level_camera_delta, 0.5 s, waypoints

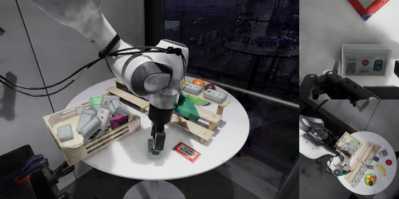R 13 422 434, -13 99 -1, 4 -1 -100, 83. Camera 453, -1 49 87, 100 1 0

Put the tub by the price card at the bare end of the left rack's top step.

R497522500501500501501
